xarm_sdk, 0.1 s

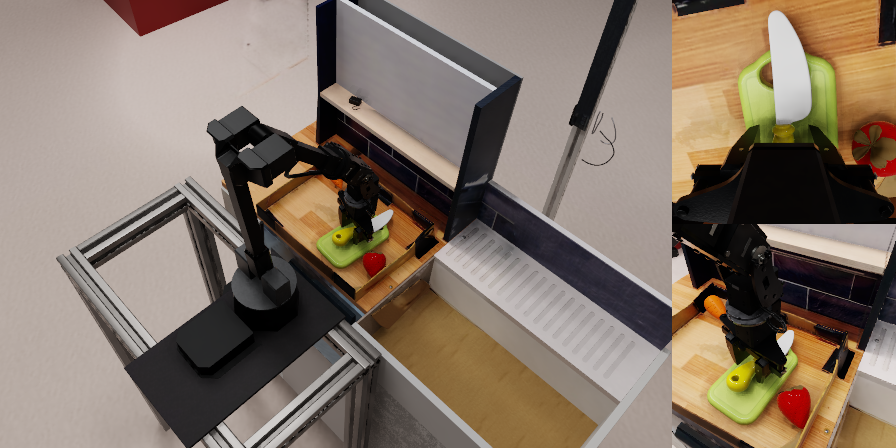R 205 7 30, 4 8 -100, -20 -98 -9, 37. Camera -275 -451 892, 43 45 -79, 73 -69 0
arm.set_servo_cartesian([205.3, 6.9, 30.3, -174.8, -1.2, -11.7])
arm.set_gripper_position(568)

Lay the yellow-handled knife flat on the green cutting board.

arm.set_servo_cartesian([203.3, 7.4, 29.5, -174.7, -0.8, -11.7])
arm.set_gripper_position(584)
